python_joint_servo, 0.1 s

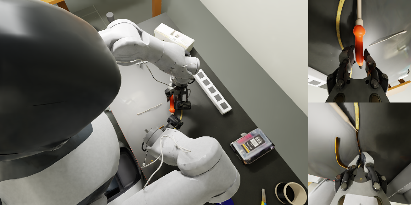R joints -154 92 118 -113 81 28 -14, 312 -57 12, 26 10 -96, 36 -93 0, 3. L joints -19 -100 83 -55 21 -54 22, 441 111 46, -25 -9 -96, -90 39 19, 24. Camera 161 -199 970, 19 34 -92, 87 -50 0
right.servo_j([-2.682, 1.598, 2.066, -1.968, 1.412, 0.489, -0.250])
right.gripper.move(0.003)
left.servo_j([-0.329, -1.740, 1.443, -0.962, 0.370, -0.944, 0.376])
left.gripper.move(0.024)

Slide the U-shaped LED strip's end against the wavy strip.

right.gripper.move(0.000)
left.gripper.move(0.000)
